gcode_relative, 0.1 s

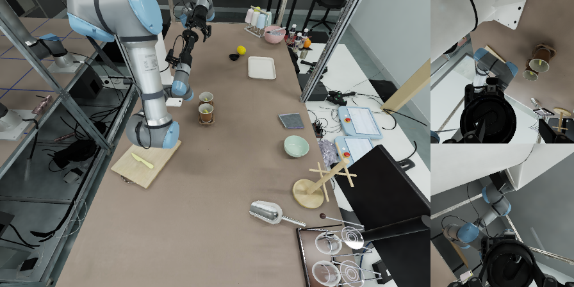R 217 -22 413, 12 90 43, 48 -43 77, 74. L 250 -5 403, -9 -87 -48, 87 16 -46, 87. Camera 413 -1070 914, -3 57 -82, 100 6 1

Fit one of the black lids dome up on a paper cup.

T1 G91 G1 X9.1 Y-14.3 Z-5.9 A-5.0 B-4.5 C-0.8 S43.5
T2 G91 G1 X0.0 Y0.0 Z0.0 A0.0 B0.0 C0.0 S87.6
